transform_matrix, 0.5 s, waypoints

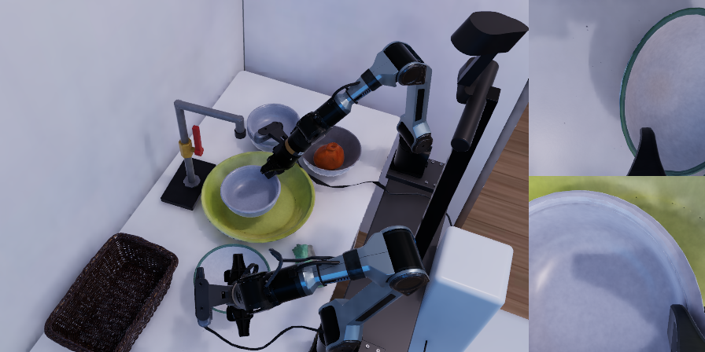R 322 -60 96, 45 13 -89, -29 -91 -28, 8. L 226 335 167, 39 -26 -88, 47 -77 44, 50. Camera -46 754 1186, 27 -57 -78, -90 -43 0
right matrix: 0.847 -0.289 0.446 0.322 -0.383 -0.914 0.133 -0.060 0.369 -0.284 -0.885 0.096; gripper: 0.008
left matrix: 0.792 0.466 0.393 0.226 0.583 -0.769 -0.263 0.335 0.180 0.438 -0.881 0.167; gripper: 0.050

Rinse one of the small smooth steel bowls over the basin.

right matrix: 0.836 -0.275 0.474 0.328 -0.389 -0.907 0.159 -0.055 0.386 -0.318 -0.866 0.128; gripper: 0.000
left matrix: 0.800 0.454 0.392 0.227 0.571 -0.777 -0.265 0.335 0.184 0.436 -0.881 0.167
